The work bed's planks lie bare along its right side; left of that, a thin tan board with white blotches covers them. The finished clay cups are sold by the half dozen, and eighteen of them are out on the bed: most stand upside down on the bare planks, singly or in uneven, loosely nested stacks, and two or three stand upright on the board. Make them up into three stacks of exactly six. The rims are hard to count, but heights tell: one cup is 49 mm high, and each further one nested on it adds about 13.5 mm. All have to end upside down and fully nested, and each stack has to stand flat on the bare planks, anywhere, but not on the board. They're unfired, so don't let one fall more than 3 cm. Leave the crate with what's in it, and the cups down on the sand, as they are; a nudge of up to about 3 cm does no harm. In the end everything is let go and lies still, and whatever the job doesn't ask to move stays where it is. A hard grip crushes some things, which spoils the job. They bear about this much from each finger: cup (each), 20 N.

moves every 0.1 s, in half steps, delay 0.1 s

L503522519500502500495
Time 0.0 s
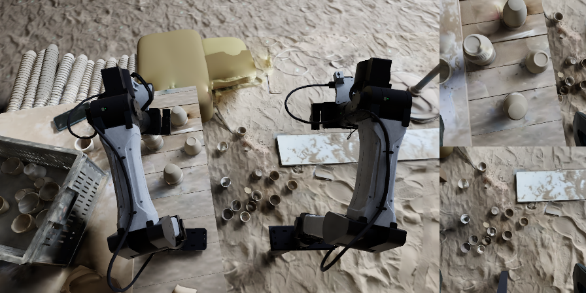C563 R576649349499588547600499503098 L449650343499588547600499503098

L507544540500502500495
L506544537
L508548544504502502500
L507550551506500500500
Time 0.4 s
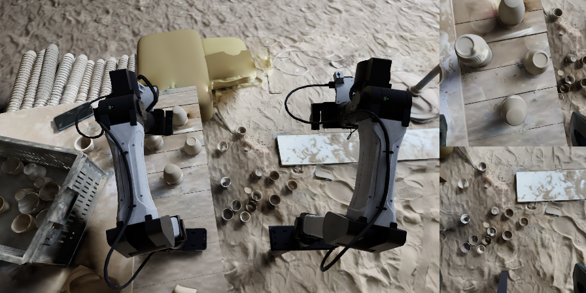C563 R576649349499588547600499503098 L450657347501589545600499501093

L512560555506502500500
L517564554506502500500
L518568555508502501500
L520570551508500501500
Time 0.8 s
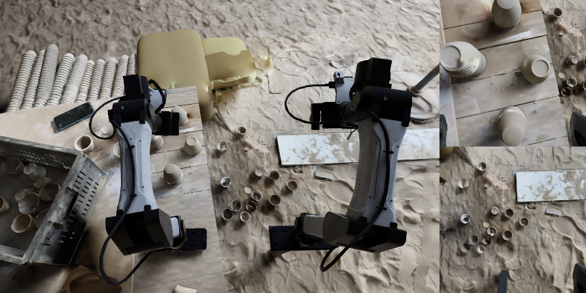C563 R576649349499588547600499503098 L453669353502589545600499498093

L521570548508500501500
L522570546510500502500
L524572542510500502500
L525574534511500500500
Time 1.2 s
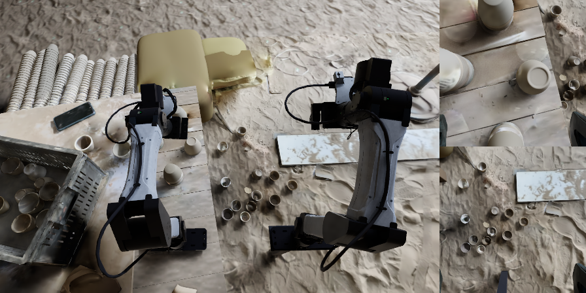C563 R576649349499588547600499503098 L457682357503589545600499496093

L526574530511500500500
L528572527511500500500
L530570521511500500500
L527566518511500500500
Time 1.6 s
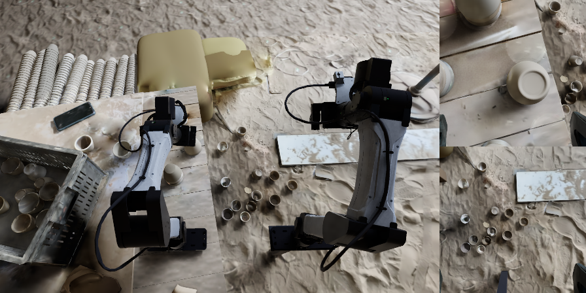C563 R576649349499588547600499503098 L462696359504589546600499493093

L523558514509498499500
L518546514509498499500
L515534511509498499500
L512528507508498501500
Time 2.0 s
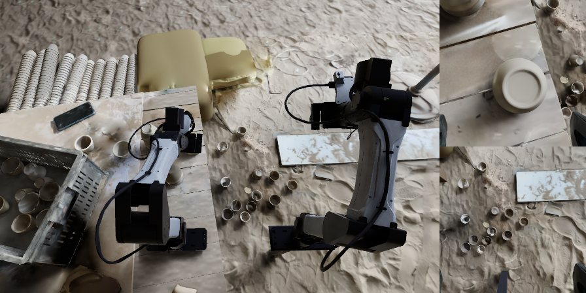C563 R576649349499588547600499503098 L466705358504588548600499492093

L509524504506498500500
L507520503
L506518502
L506518500
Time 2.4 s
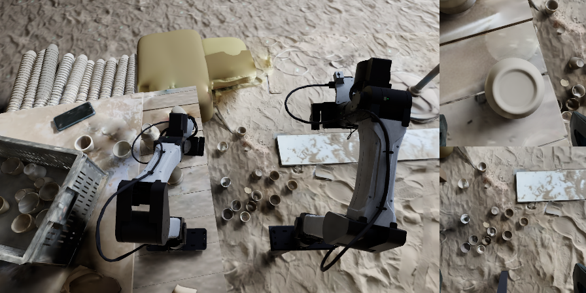C563 R576649349499588547600499503098 L467708358504587550600500492093

L507520499
L506522496
L506518496
L503512499
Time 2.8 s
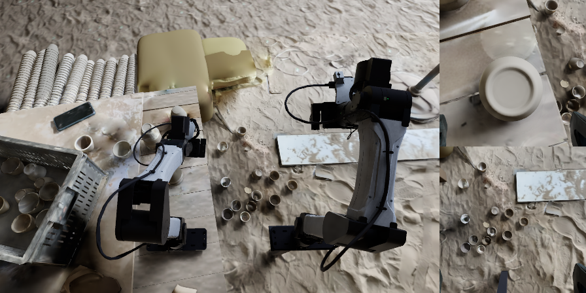C563 R576649349499588547600499503098 L468711358504586550600500492093

L502506501
L500506500
L501506498
L501508498
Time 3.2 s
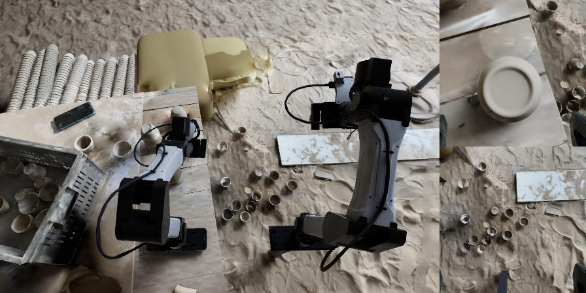C563 R576649349499588547600499503098 L468711358504586551600500492093

L501508498
L499506497
hold
hold
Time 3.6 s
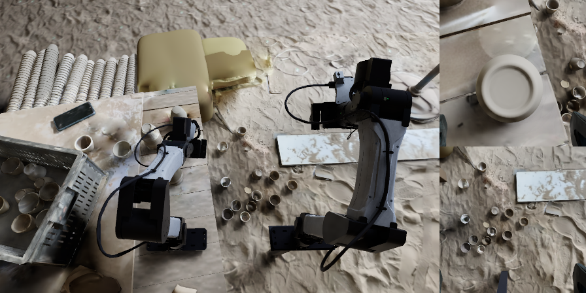C563 R576649349499588547600499503098 L468712358504587550600500493093

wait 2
L502514512500502500495
L502532522500502500495
L503544529500502500495
L504544532503502499495
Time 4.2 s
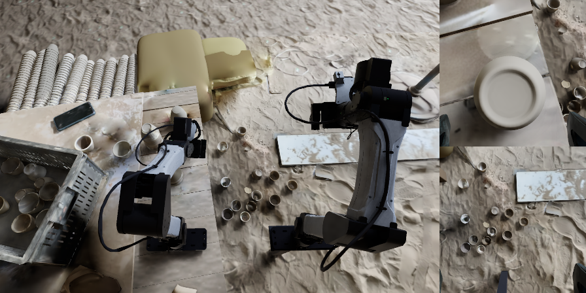C563 R576649349499588547600499503098 L468717359504588548600500493088

L504534532504502500495
L503526534507502499495
L504518528507502499495
L503510523507502499495
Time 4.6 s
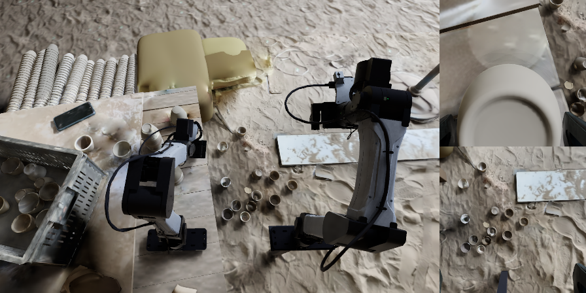C563 R576649349499588547600499503098 L469723363504587548600500493080

L502502516
L503500510
L502502505500502500495
L501502503500502500495
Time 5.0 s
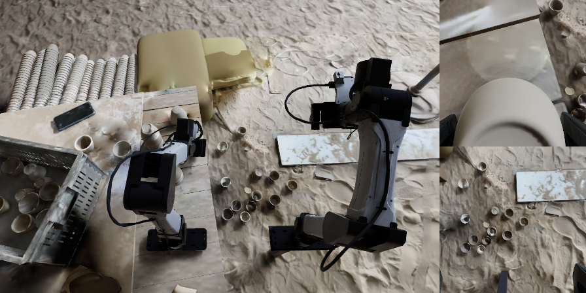C563 R576649349499588547600499503098 L469723365504586551600500493075

L502502501498502499495
L501498503500502500495
L501498503500502500495
L501498503500502500495
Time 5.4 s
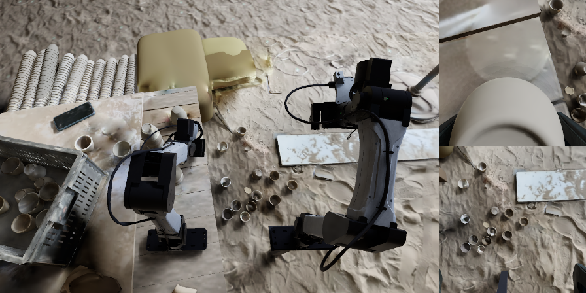C563 R576649349499588547600499503098 L469724365504586550600500493069

L499498502500500500495
hold
L501498503500500500508
hold
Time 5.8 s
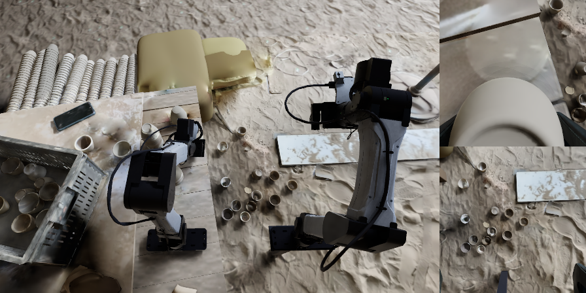C563 R576649349499588547600499503098 L469724365504586550600500493069

L501476503
L501454503
L500424504
L500398504
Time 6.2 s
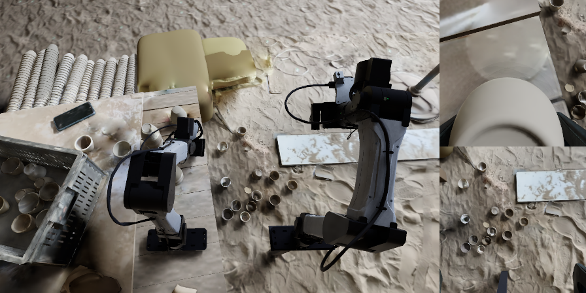C563 R576649349499588547600499503098 L469721365503588548600500493069

L497384497
L493388486
L479410457498494499500
L468428435496490500500
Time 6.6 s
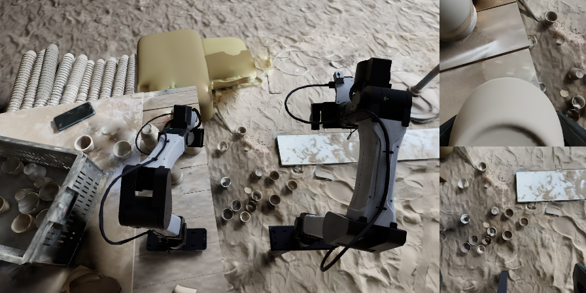C563 R576649349499588547600499503098 L469704366504585552600500493069

L454450416496486500500
L450464410496482498500
L453484409496482500500
L458502403492482499500
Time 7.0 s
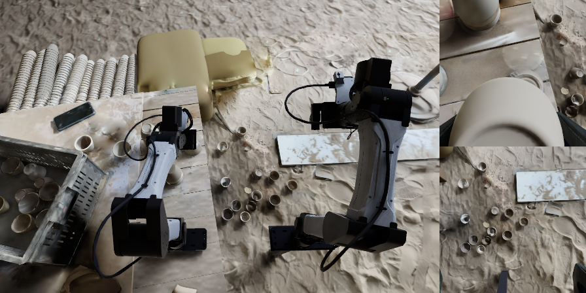C563 R576649349499588547600499503098 L462695355500585553600500501069

L464508409494484500500
L469508418496484498500
L476506432496488498500
L480508444496488498500
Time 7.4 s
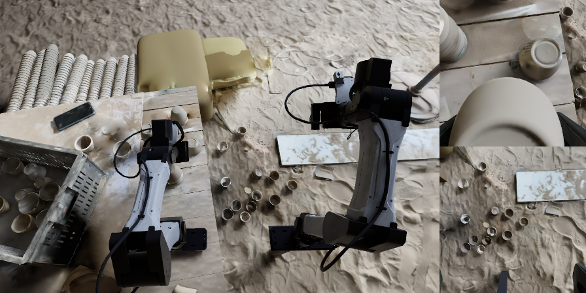C563 R576649349499588547600499503098 L456695343496586552600500508069

L485510453496490498500
L489512459498492499500
L491510464498494499500
L493508469500494500500
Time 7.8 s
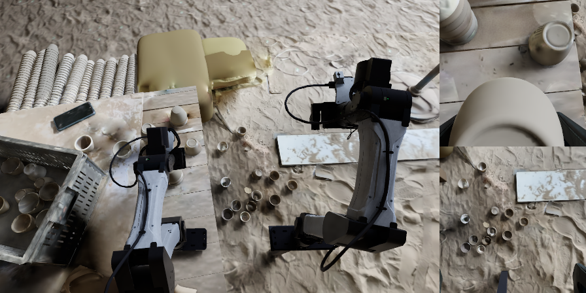C563 R576649349499588547600499503098 L455696338494586550599500512069

L492508471500494500500
L492510471500494500500
L490508472498492499500
L492508477498494499500
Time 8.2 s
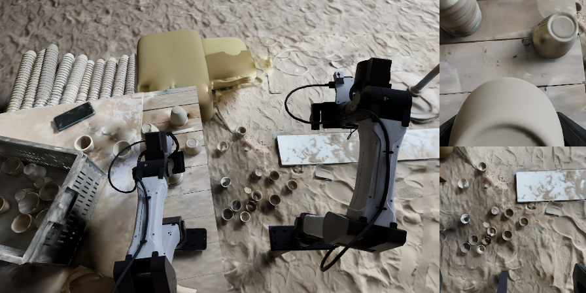C563 R576649349499588547600499503098 L454696334493586550599500514069

L495508485
L496506488
L497506490
L497506490
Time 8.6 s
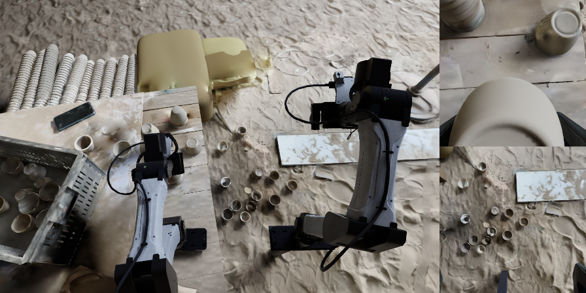C563 R576649349499588547600499503098 L453696334493587550599500514069

L497506490
L497504492
L498502495
hold
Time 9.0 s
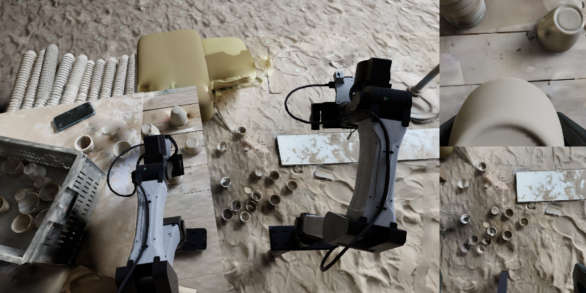C563 R576649349499588547600499503098 L453697333492586550599500515069

hold
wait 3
L500522500
L500544500
L499558502
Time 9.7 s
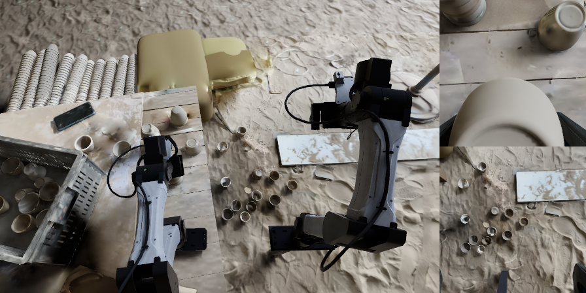C563 R576649349499588547600499503098 L453700331492587548599500515069

L498556510
L498542521510500502500
L497536523510500502500
L498526521508500501500
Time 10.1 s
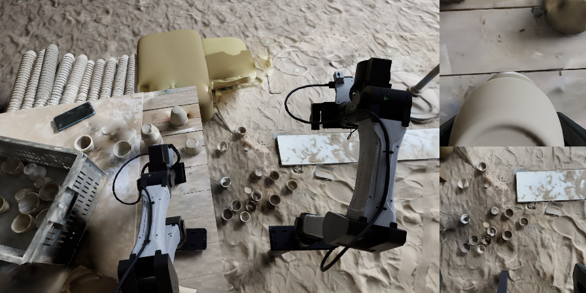C563 R576649349499588547600499503098 L453710330492588548599500515069

L498520516506500500500
L498508514
L499502513
L500498511504500500525
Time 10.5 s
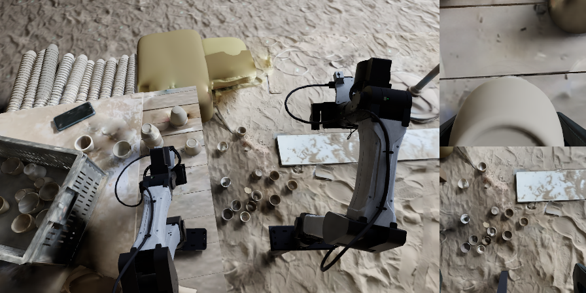C563 R576649349499588547600499503098 L453713331492587549599500516069

L498498510504500500525
L499500508503500499514
L500500504
L503502503
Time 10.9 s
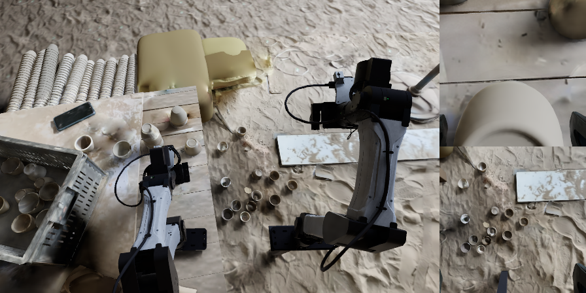C563 R576649349499588547600499503098 L453712332492586550599500516093

hold
L503478503
L503454503500502500500
L511432522500510500500
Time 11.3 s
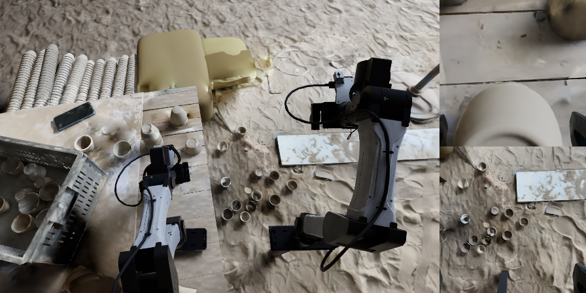C563 R576649349499588547600499503098 L453712332492587549599500516093

L518416540502520501500
L530438560499530502500
L542470567496540500500
L540492555496536500500
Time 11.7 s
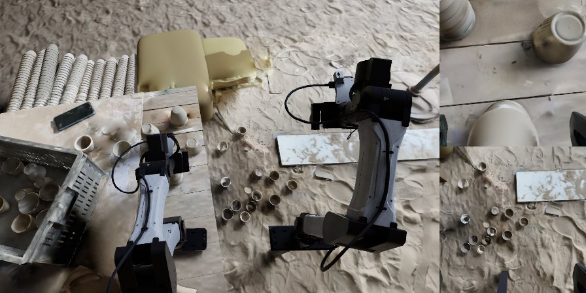C563 R576649349499588547600499503098 L455703341498587550600499506093

L540504560501536503500
L540504566507536503500
L540506571510534502500
L531500562511528500500
